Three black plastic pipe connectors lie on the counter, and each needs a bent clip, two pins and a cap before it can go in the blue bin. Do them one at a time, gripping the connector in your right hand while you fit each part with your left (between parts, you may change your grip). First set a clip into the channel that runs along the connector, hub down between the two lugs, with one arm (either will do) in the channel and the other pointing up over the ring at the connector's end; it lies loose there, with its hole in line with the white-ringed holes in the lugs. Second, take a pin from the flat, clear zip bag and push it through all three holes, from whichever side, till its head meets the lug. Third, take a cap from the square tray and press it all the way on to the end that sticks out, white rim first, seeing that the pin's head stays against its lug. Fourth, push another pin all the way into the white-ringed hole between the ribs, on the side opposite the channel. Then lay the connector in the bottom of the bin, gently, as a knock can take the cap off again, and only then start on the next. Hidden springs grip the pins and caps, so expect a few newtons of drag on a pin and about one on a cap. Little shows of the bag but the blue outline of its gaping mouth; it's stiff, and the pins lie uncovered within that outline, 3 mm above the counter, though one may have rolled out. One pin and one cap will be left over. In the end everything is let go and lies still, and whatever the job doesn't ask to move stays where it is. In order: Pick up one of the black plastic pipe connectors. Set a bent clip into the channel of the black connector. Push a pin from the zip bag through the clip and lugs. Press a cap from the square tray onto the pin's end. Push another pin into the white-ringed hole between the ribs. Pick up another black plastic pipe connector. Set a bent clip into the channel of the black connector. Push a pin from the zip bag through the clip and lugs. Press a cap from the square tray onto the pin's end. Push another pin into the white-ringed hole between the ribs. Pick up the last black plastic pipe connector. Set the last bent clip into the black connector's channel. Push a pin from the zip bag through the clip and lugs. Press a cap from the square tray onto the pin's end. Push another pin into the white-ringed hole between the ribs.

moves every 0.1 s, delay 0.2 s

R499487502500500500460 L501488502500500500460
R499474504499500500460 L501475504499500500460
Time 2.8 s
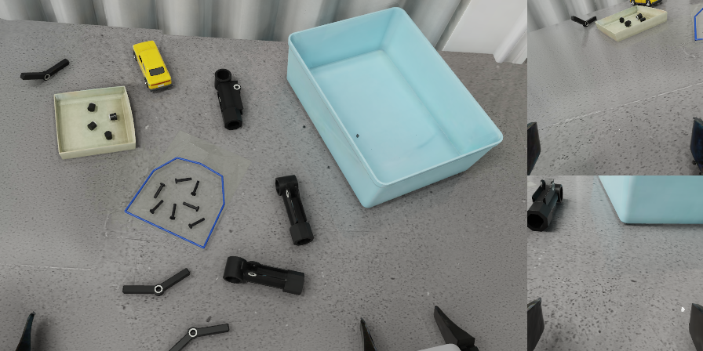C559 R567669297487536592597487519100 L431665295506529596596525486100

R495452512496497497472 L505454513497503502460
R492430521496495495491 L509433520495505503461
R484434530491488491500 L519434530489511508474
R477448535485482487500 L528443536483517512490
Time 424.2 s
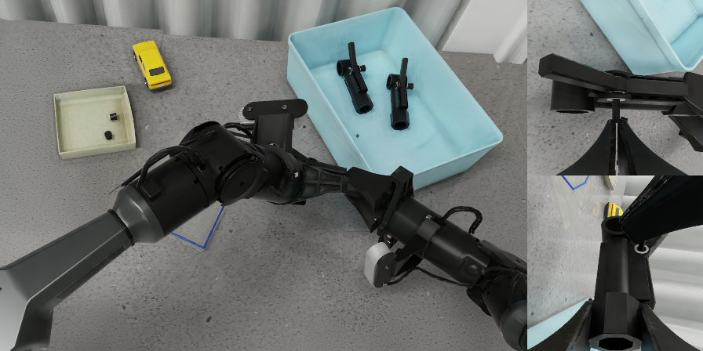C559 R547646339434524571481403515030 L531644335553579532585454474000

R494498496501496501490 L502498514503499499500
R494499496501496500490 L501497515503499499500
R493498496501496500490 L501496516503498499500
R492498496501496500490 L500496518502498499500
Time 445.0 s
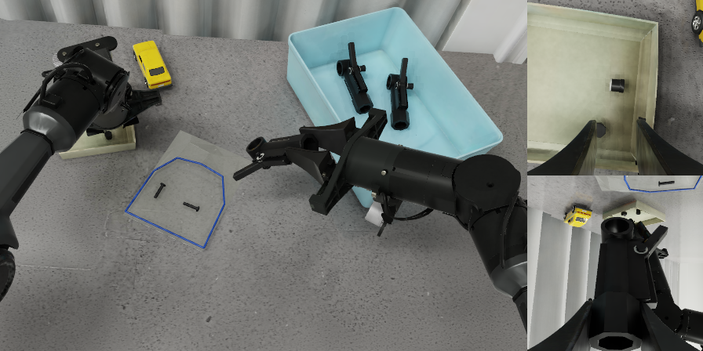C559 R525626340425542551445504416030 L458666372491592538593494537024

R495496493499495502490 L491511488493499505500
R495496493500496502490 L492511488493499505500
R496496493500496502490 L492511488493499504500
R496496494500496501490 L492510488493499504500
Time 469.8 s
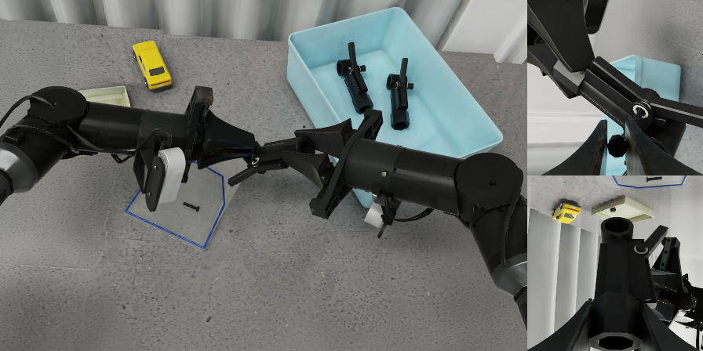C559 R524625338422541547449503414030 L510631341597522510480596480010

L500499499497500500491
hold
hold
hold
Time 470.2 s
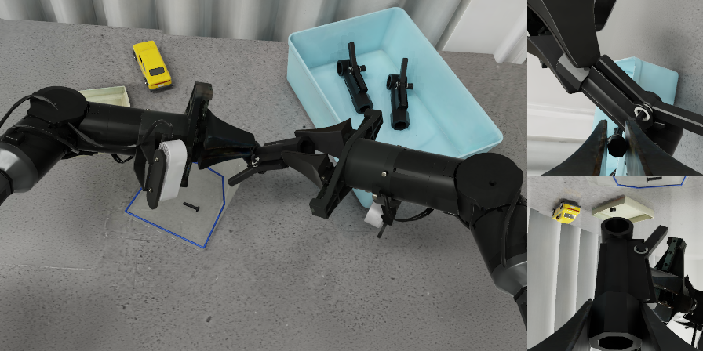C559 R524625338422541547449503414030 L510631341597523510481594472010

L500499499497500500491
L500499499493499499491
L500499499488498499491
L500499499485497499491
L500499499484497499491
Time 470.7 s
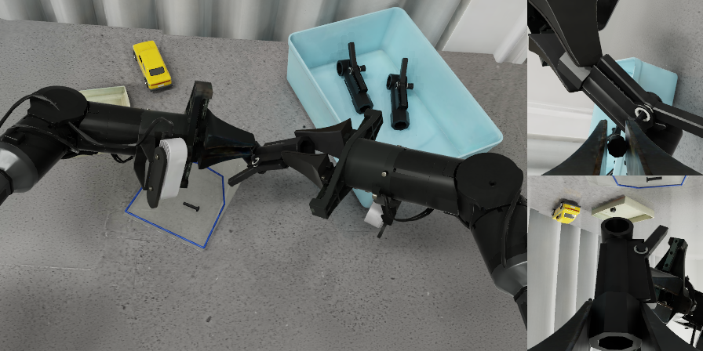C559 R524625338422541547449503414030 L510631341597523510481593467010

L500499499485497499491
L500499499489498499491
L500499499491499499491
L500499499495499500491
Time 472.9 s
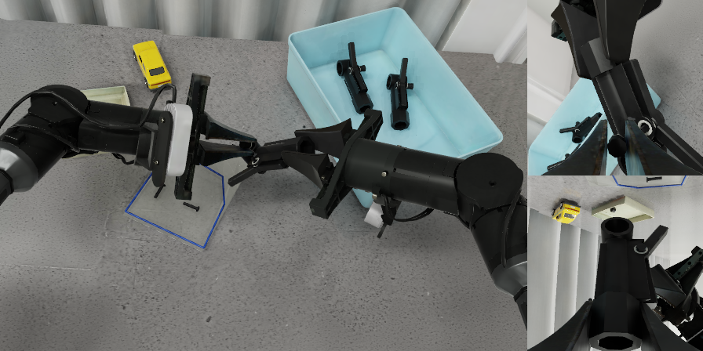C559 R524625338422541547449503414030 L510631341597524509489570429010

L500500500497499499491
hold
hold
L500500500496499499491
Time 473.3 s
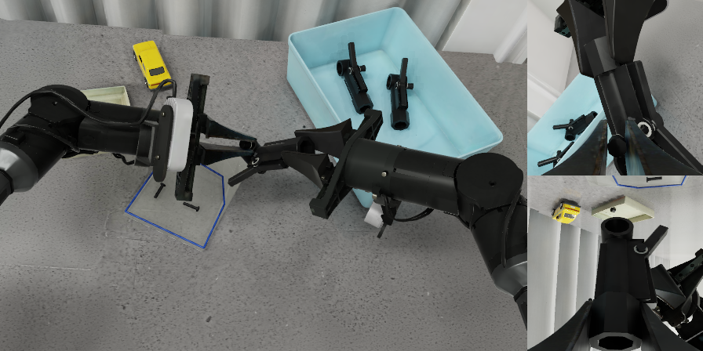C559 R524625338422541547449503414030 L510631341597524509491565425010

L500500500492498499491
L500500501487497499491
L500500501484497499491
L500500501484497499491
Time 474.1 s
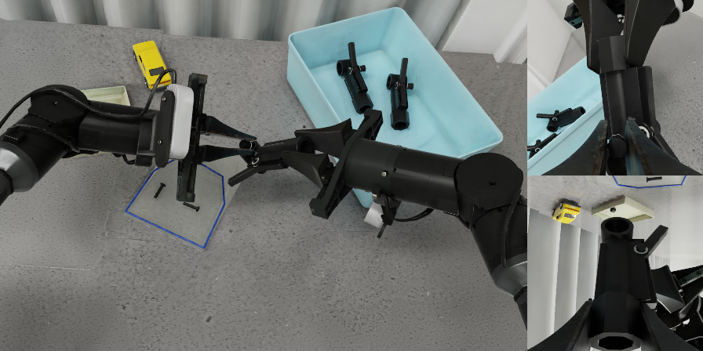C559 R524625338422541547449503414030 L510631341597524509496548412010

hold
hold
hold
R504497502505499499490 L494494504500498499491
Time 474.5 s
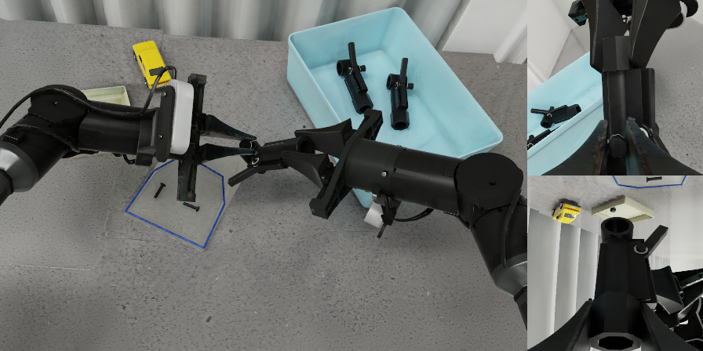C559 R524625338422541547449503414030 L510631341597525508497543410010

R508493503511498497490 L488489507501496499491
R515487505520496494490 L490476511498493495491
R520482505527495491490 L493465514496491491491
R523479505532495488490 L509454513488490485491
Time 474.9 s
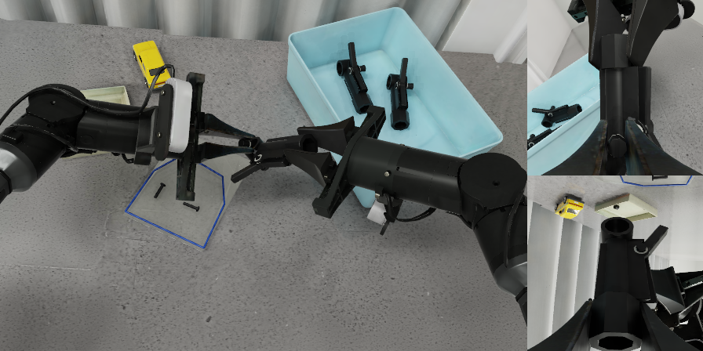C559 R525624338422539549450510414030 L510629341597524510498543410010

R525478505535496487490 L523448511481490480491
R525478504535497486490 L536452508478492479491
R525479503534497485490 L543460507478494479491
R522482502531498486490 L542482511485496487491
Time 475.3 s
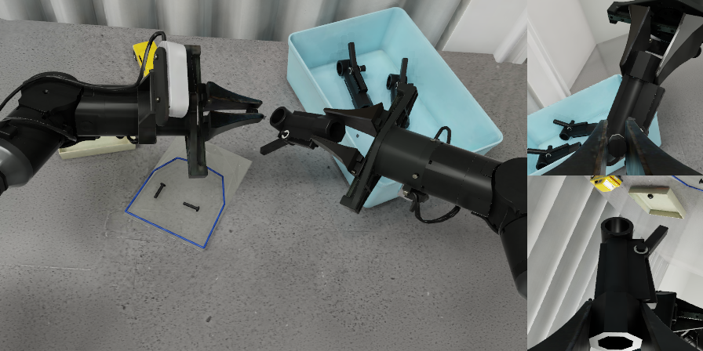C559 R533616341424530558458545421030 L513616344598510517513530405010

R520484501528499486490 L539502515491497494491
R516487500524499488490 L530511514497498498491
R514489499520500490490 L522511511
R510492499515500493490 L512505507
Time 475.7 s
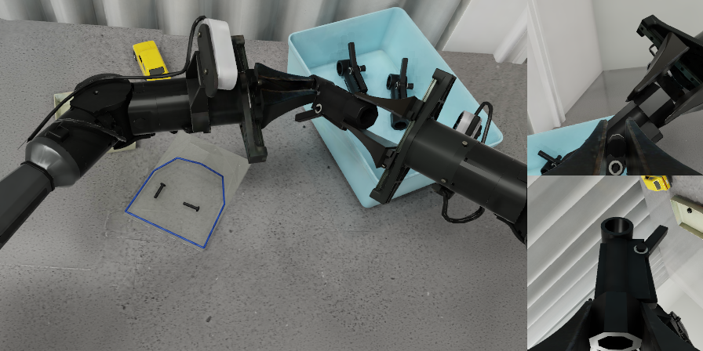C559 R540609342427520565468575441030 L527610347598499520520512403010

R508495499512500494490 L505499504
R505498499507499497490 L501496502503499500491
R502500499503499499490 L500495501503499501491
L500496501503499501491
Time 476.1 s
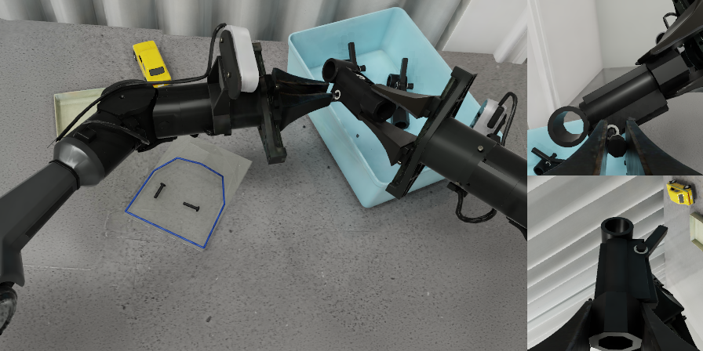C559 R544606342429515569475586455030 L531613349598499520520509402010

R500502500 L500496501503499501491
R500502499 L500497500503499501491
R500503499 L500498500
R500503500 L500498500
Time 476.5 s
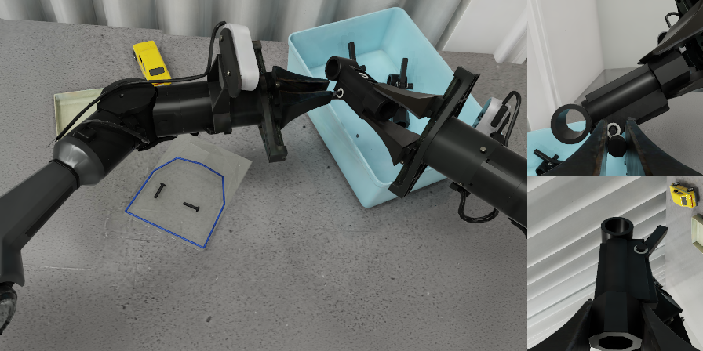C559 R544606342429515569476587457030 L531612349598498521521509403010

R500502500 L500498500
R500502499 L500498500
R500502500 L500498500
R500502500 L500498500
R500502499 L500498500
R500502499 L500498499
R500502500 L500498499
R500502500
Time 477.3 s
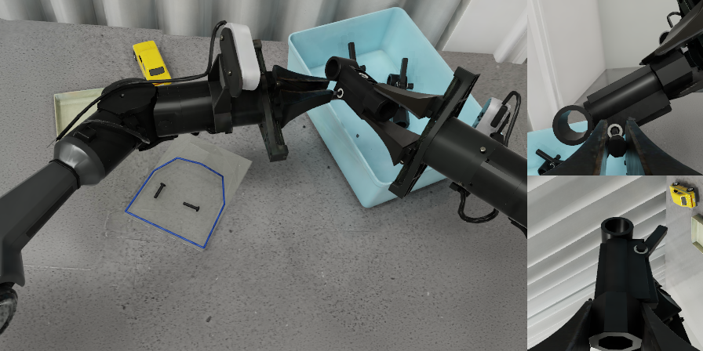C559 R544606342429515569476587457030 L532612349598499521521510403010

R500502499
R500502499
R500502500
R500502500
R500502499
R500502499
R500502500
R500502500
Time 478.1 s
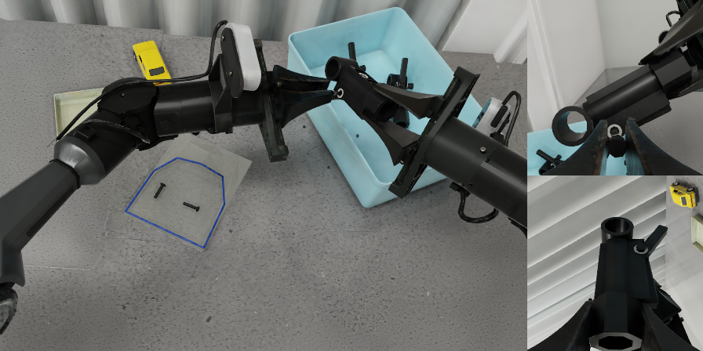C559 R544606342429515569476587457030 L532612349598499521521511403010

R500502499
R500502500
R500502500 L501499500
R499502499 L503499501
R500502499 L506500502
R500502500 L507502503
R500502500 L507505504
R500502500 L506508505
R500502499 L504509504
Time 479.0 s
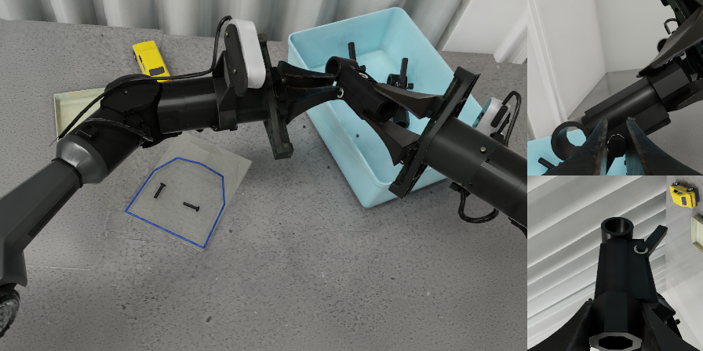C559 R544606342429515569476587457030 L533610349598498521521514403010

R500502500 L502508504
R500502500 L501507503
R500503500 L501507503
R500503500 L501507503
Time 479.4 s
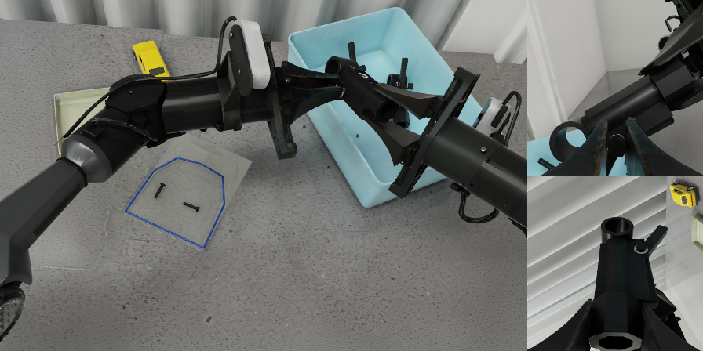C559 R544606342429514569476587457030 L534610349598498521521514403010

R500503500 L501506503
R500502500 L501507503
R500502500 L501506503
R500502500 L501505502
R500502500 L501504502
R500502500 L501504502
L501504502
L501504502
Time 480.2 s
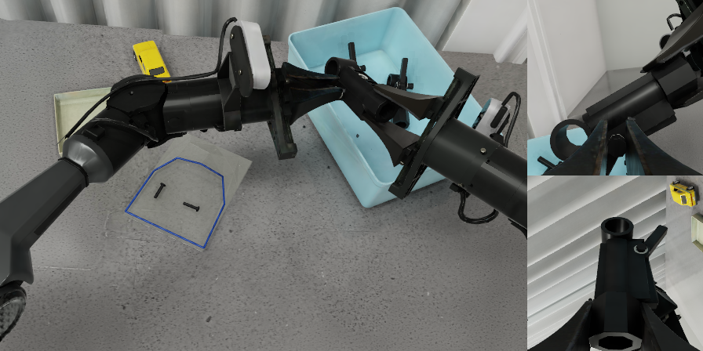C559 R544606341428514568476587457030 L534611350598498521521513403010

L501503502
L501503502
L500503501
L500503501
L500502501
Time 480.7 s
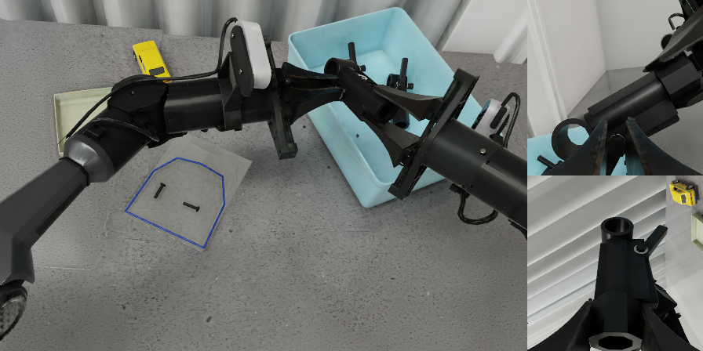C559 R544606341428514568476587457030 L534611350598498521521513403010

L500502501
L500502501
L500502501
L500502501
L500502501
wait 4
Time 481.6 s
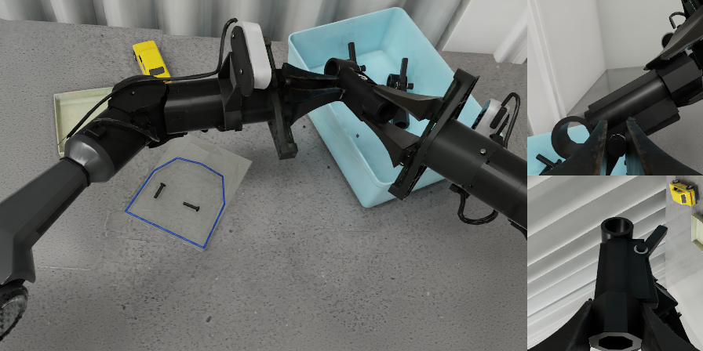C559 R544606341428514568476587457030 L534612350598499521521512403010

L496499498
L492499497
L489498496
L487494495
L489491495
L493491495
L497493496
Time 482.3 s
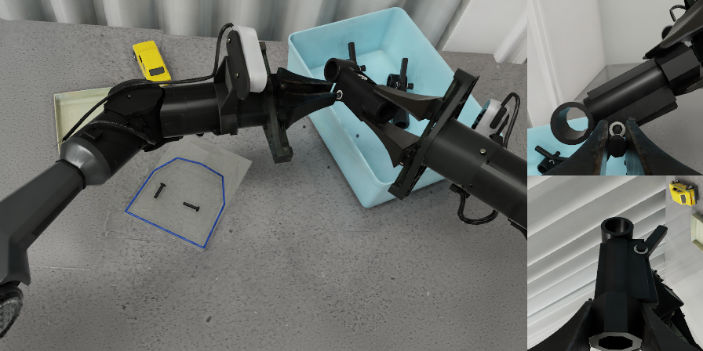C559 R544606341428514568476587457030 L533614350598500522522510403010

L499495497
L502496497
L504496497
L505497498
L507499499
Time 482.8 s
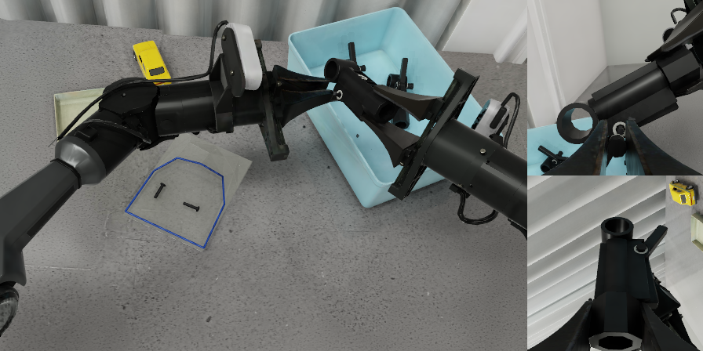C559 R544606341428514568476587457030 L532613350597500522522511403010

L506500500
L505500500
L503499500
L502499499
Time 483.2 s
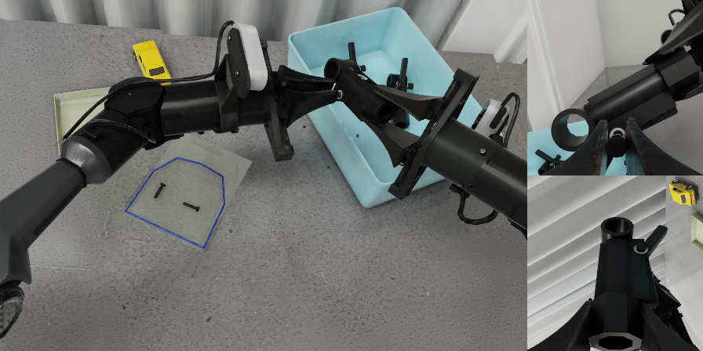C559 R544606341428514568476587457030 L533613350598500521521511403010

L501498499
L501498499
L501498499
hold
L501498499
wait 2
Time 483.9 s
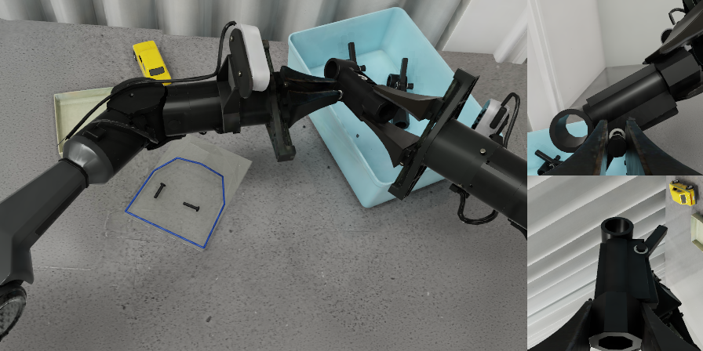C559 R544606341428514568476587457030 L534613350598500521521511403010

hold
hold
hold
hold
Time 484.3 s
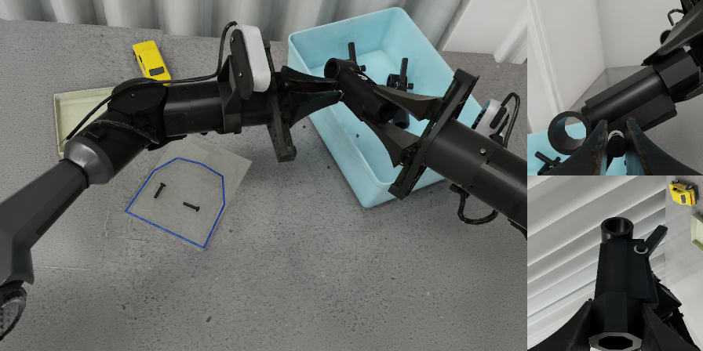C559 R544606341428514568476587457030 L534613350598499521521512403010

hold
L501500500
L501500500
L502500501
L502501501
L502502501
L503502501
L503502501
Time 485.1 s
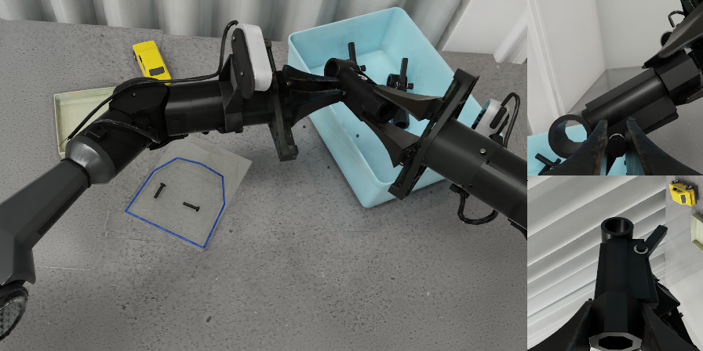C559 R544606341428514568476587457030 L535613350598499521521512403010

L503501501
L502501501
hold
L501501500
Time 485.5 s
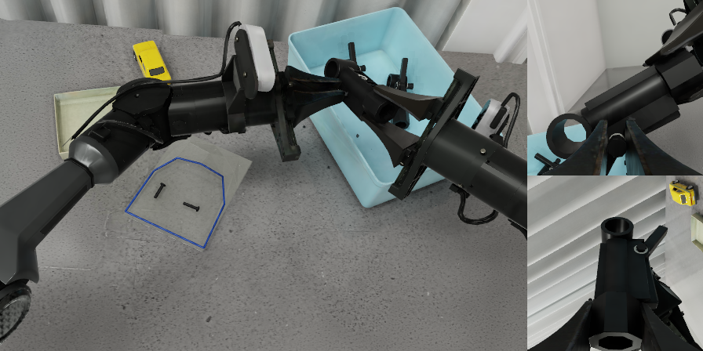C559 R544606341428514568476587457030 L535613350598499521521512403010

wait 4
L502502501
L504502501
L505503502
L507504503
L507504502
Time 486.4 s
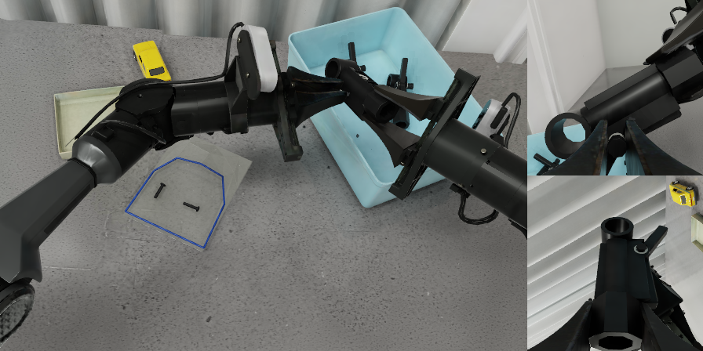C559 R544606342429514568476587457030 L536613351598499521521512403010

R498500499 L506504502
R498499499 L504504500
R497499498 L503504500
R497499498 L501503499
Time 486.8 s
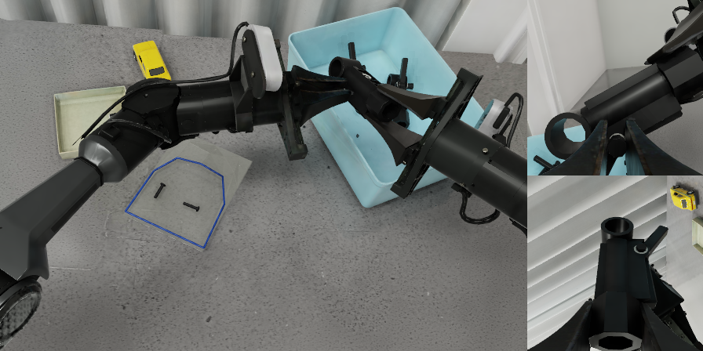C559 R545607342430514569475587457030 L537614351598498521521512403010

R497499498 L499501498
R497499498 L498500497
R497499498 L497500497
R497499498 L497499497
R497498498 L497499497
R497498498 L497498497
R498499498 L497499497
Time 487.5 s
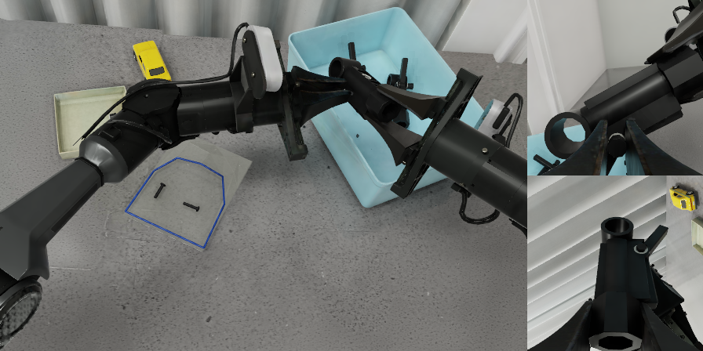C559 R545607342430514569475587457030 L537614351598499522522512403010

R498498498 L497499497
R498498498 L497499497
R498498498 L497498498
R498499498 L498499498
R498499498 L498499498
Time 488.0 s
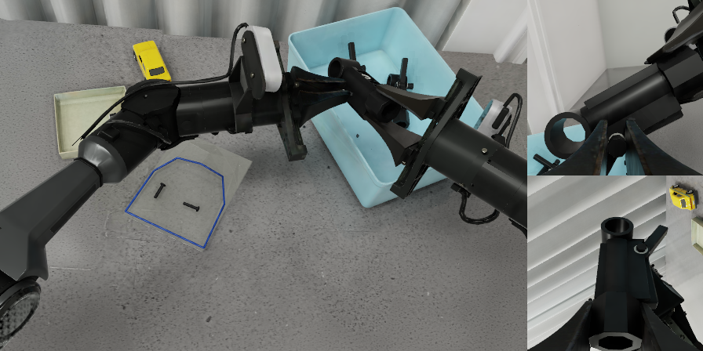C559 R545607342429514569475587457030 L537614351598499522522511403010

R498499499 L498498498
R498499499 L498499498
R498499498 L498499498
R498499499 L498499498
R498499499 L498498498
R498499499 L498498498
R498499498 L498499498
R498499499 L498499498
R499499499 L498499498
R499499499 L498499498
R499499499 L498499498
R499499499 L498499498
L499499498
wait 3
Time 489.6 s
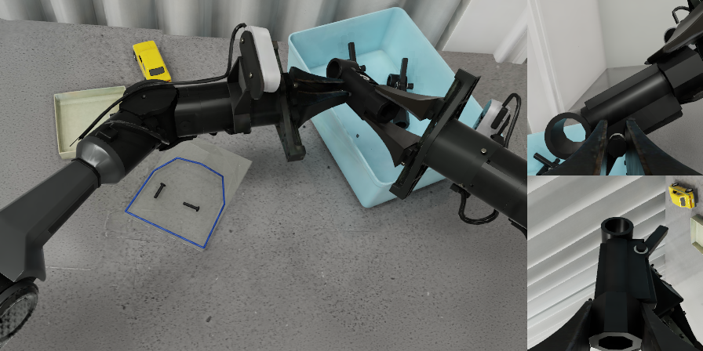C559 R545607342429514569476587457030 L537614351598499522522511403010

hold
L499499499
L498499499500499500492
L500501500
L503502501
L506503503
L507505503
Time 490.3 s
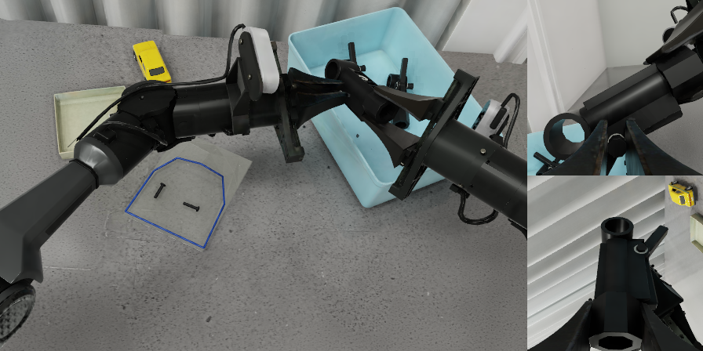C559 R544607342428514568476587456030 L536614351598499522522512403010

L508505504
L509506503
L508506503
L507506503
